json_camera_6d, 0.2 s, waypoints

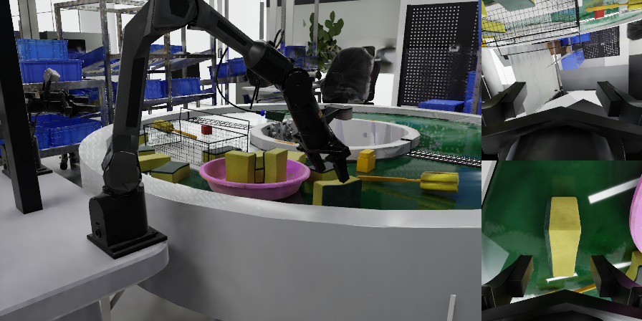R 191 22 881, 42 80 43, -45 -23 86, 63. L -460 -169 1244, 83 -3 55, -52 -37 77, 85. Camera 327, 0 -97 -25
{"right": {"position": [0.191, 0.022, 0.881], "rotation": [-0.787, 0.559, -0.260, -0.449, -0.229, 0.864], "gripper": 0.063}, "left": {"position": [-0.460, -0.169, 1.244], "rotation": [-0.187, 0.927, 0.325, -0.521, -0.374, 0.767], "gripper": 0.085}}

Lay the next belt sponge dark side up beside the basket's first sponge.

{"right": {"position": [0.191, 0.022, 0.881], "rotation": [-0.782, 0.566, -0.261, -0.453, -0.229, 0.862], "gripper": 0.062}, "left": {"position": [-0.460, -0.169, 1.244], "rotation": [-0.186, 0.927, 0.325, -0.521, -0.373, 0.767], "gripper": 0.085}}
